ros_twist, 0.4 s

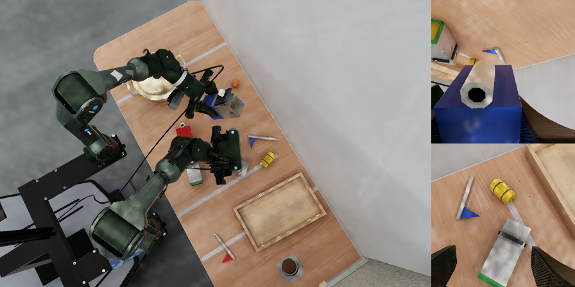R 333 -85 122, 48 -20 -85, -42 -91 -3, 70. L 368 72 137, 42 -68 -60, 76 63 -17, 48. Camera 213 -201 1102, 10 18 -98, 87 -49 0

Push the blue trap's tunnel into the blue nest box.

right_twist: {linear: {x: -0.042, y: 0.025, z: -0.049}, angular: {x: 0.13, y: 0.22, z: -0.76}}
right_gripper: {position: 0.071}
left_twist: {linear: {x: 0.006, y: 0.015, z: 0.004}, angular: {x: -0.01, y: -0.02, z: 0.03}}
left_gripper: {position: 0.003}
